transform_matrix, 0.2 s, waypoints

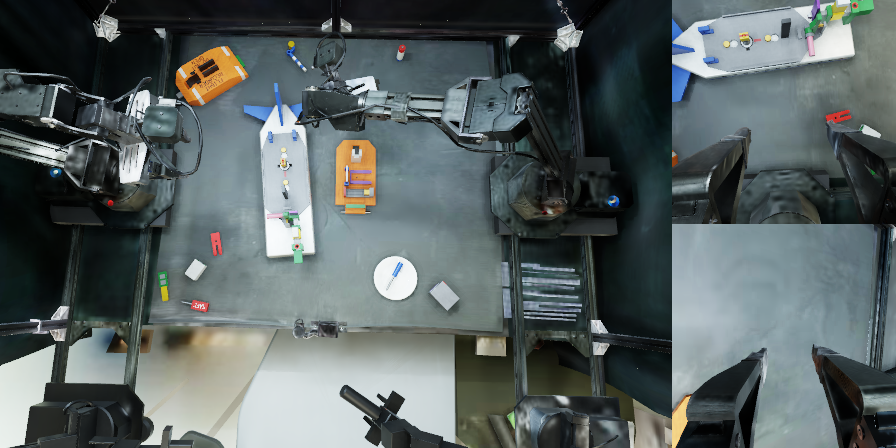R 192 -80 107, 43 -52 -73, 6 -80 60, 35. L -4 267 256, -1 -48 -88, -100 0 1, 60. Camera -248 -16 963, 18 0 -98, 3 -100 0
right matrix: 0.900 0.056 0.433 0.192 0.301 -0.798 -0.523 -0.080 0.316 0.601 -0.735 0.107; gripper: 0.035
left matrix: 0.004 -1.000 -0.008 -0.004 -0.877 0.000 -0.480 0.267 0.480 0.009 -0.877 0.256; gripper: 0.060

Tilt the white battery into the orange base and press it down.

right matrix: 0.810 -0.260 0.526 0.237 0.102 -0.820 -0.563 -0.097 0.578 0.509 -0.638 0.104; gripper: 0.034
left matrix: 0.003 -1.000 -0.007 -0.004 -0.876 0.001 -0.482 0.267 0.482 0.008 -0.876 0.256
